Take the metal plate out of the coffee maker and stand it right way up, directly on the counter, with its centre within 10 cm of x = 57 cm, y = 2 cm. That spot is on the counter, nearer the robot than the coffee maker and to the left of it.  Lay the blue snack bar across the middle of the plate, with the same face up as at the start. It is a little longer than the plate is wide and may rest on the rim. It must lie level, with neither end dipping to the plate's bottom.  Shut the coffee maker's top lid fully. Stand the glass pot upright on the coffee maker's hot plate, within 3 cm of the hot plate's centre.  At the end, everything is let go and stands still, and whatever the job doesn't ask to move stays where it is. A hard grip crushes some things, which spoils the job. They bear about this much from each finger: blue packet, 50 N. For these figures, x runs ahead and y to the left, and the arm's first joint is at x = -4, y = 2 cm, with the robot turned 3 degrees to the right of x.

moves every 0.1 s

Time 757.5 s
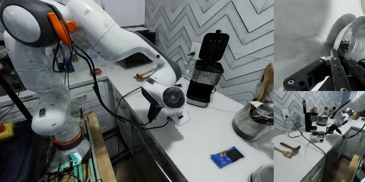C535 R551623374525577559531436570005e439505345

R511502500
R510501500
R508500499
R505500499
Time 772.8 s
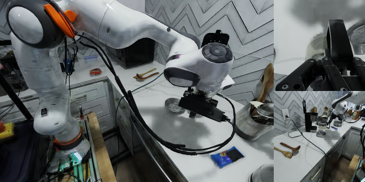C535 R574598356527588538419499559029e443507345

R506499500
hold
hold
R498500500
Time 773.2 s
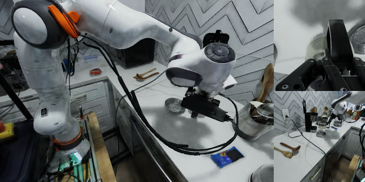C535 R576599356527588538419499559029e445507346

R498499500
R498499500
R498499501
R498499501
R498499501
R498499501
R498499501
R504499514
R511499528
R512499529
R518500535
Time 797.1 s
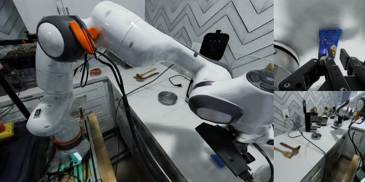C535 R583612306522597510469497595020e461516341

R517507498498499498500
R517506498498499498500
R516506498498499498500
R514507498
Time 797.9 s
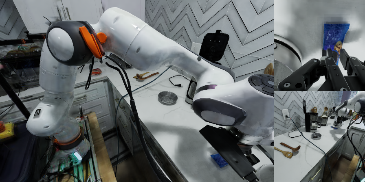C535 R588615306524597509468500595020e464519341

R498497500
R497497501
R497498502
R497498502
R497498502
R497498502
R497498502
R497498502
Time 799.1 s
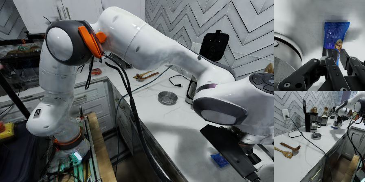C535 R588614306525597509468500595020e464519341

R496501501
R497501501
R498500501
hold
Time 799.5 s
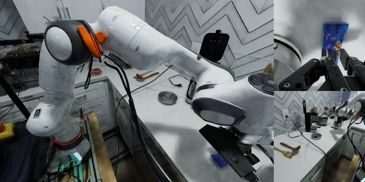C535 R587614306524597509468499595020e464519341

hold
hold
hold
R504511502499501500540
R507519503499502500540
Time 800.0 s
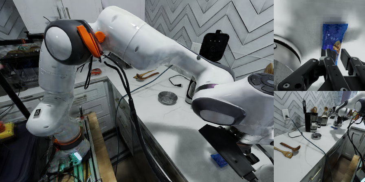C535 R587614307524597509468499595028e464519341

R510525504499502500540
R512522501499503499533
R514522498499503499524
R515521496498503498515
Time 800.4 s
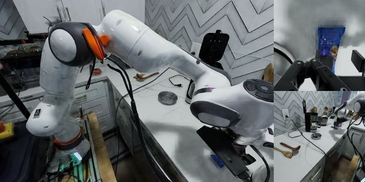C535 R587619309522597510468498595063e465520341

R515519496498503498506
R515518495498503498500
R515517495499502498500
R515516495499502498500
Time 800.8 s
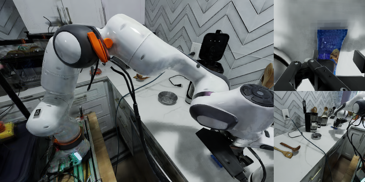C535 R587623309522597510469498595066e467521342

R515515494499502498500
R516514494498502498500
R515512493498502497500
R515509493498502497500
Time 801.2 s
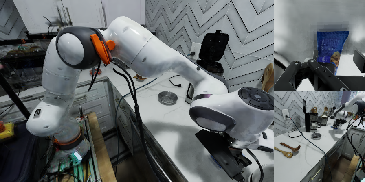C535 R588626310522597510469498595066e468522342

R514507493499502498500
R513506493
R513505493
R513505494
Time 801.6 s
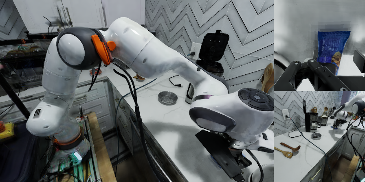C535 R588626309523597509470498595066e468523342

R513505494
R511505496
R507503498
R504501499
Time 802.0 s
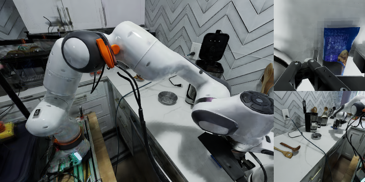C535 R591628308524597508470499595066e470525341

hold
R499497501
R498498501
R497498501
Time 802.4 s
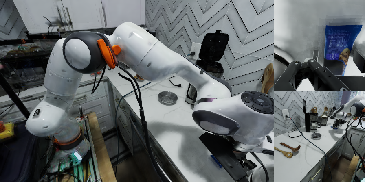C535 R592628308524597508470499595066e471525341

R497499501
R497499501
R497499501
R497499501
R497499501
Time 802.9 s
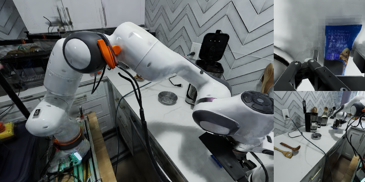C535 R592628308524597508471499596066e471525341

R497499501500500500460
R497499501500499500460
R497499501500499500460
R497499501500499500460
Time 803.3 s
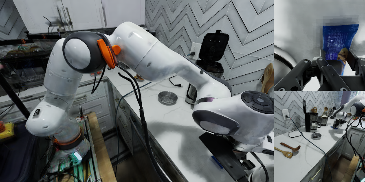C535 R592627308524597508471499596043e471525341

R497500501500499500460
R497500501500499500460
R497500500500499500460
R498500500499499500460
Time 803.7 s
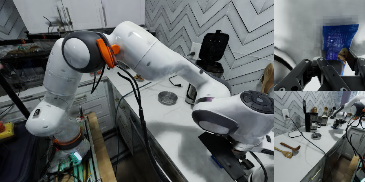C535 R591627308524597509471499596042e470525341

hold
hold
hold
hold
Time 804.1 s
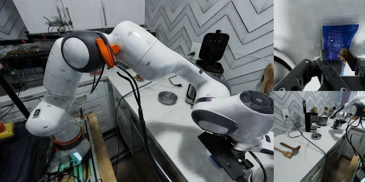C535 R591627308524597509471499596042e470524342

R491480504499503500490
R482459510499506500490
R470457519500508500490
R461463526501509500490
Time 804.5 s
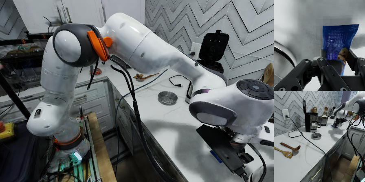C535 R588619311525597506473501596042e465520343

R454475530501509501490
R462488522501508501490
R465494525501507500490
R469496527500507500490
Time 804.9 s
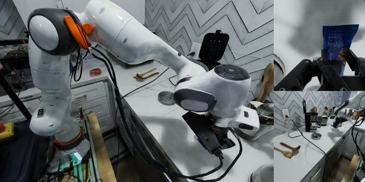C535 R578615320525597506476500597042e453512344

R469495532500508500490
R476494526500507500490
R477492528501507500490
R478492529501508500490
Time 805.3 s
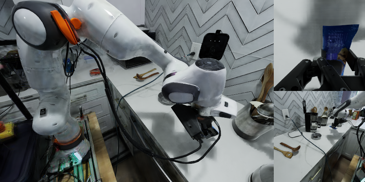C535 R570614330525597505479500598042e446508344

R478492533500508500490
R483493526500507499490
R484492529501507499490
R484492531501508499490
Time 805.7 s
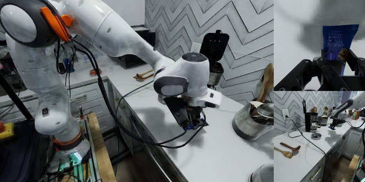C535 R565613340525597504482500598042e439505344

R483492535501508499490
R487493528501507499490
R488493530501507499490
R489493531500508500490
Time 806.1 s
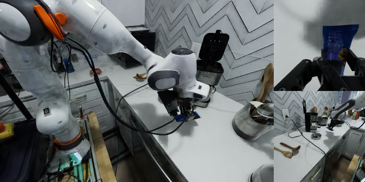C535 R560612351525597504485500599042e435504343

R488492536500508500490
R492493529501507500490
R492493530501507500490
R493493530501508500490
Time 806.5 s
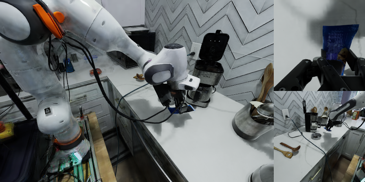C535 R556611363525597503487500599042e432503344

R492493535500508500490
R494494528500507500490
R494495529500507500490
R495495530500508501490
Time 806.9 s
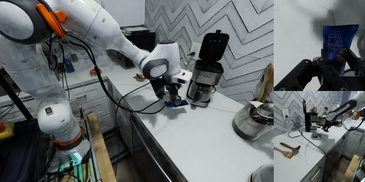C535 R553610374526596503489500599042e430502345

R495495535500508501490
R497495528500508501490
R498494530500508501490
R499494531500508501490
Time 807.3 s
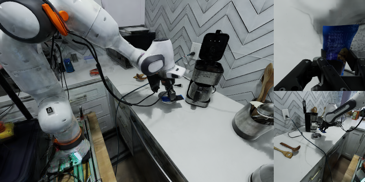C535 R550609386527596503492499600042e430502346

R500493534499508502490
R502493528499507502490
R505494525499507502490
R508496520498508502490
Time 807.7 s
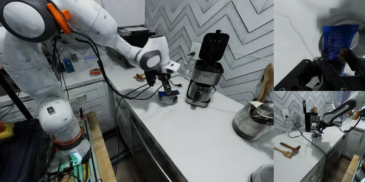C535 R547608397528596504493498600042e429502348

R509498517498508502490
R510499516498507503490
R511500513498507503490
R512501510498507503490
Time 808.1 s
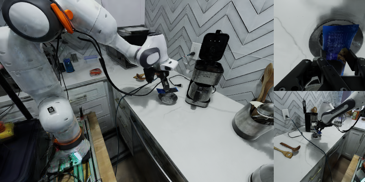C535 R547607402528596504494498600042e430503349

R512501509498507502490
R511501508497506502490
R511501507497506502490
R511501507498506503490
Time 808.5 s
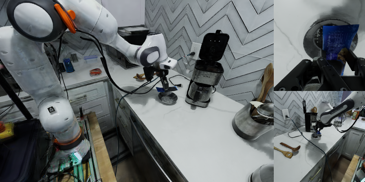C535 R546607405528596503495498600042e430503350

R511501505498507503490
R512501502498507503490
R512501500498506502490
R511501499498506502490
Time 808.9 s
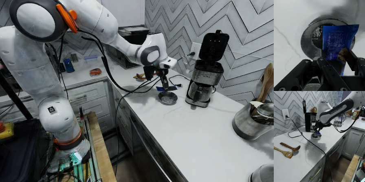C535 R546607407528596503496498600042e431503351

R511502498498506502490
R511502498498506502490
R511501499498505502490
R511499500499503501490
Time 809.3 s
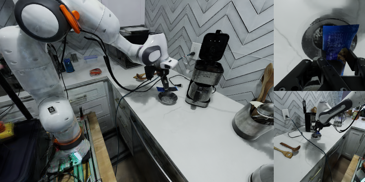C535 R548608406526597501500499600042e433504352

R508498500
R504498499
R500498499
R498498500
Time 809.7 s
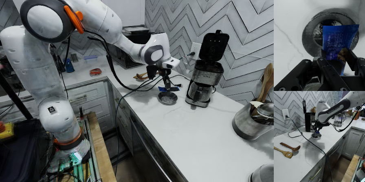C535 R550607406526597500501500600042e434504353

R497499500
R497499500
R497499500
R497499499
R497499499
R497499499
R497499499
R497499499
R497510498
R497520497
R498526496
R501522498
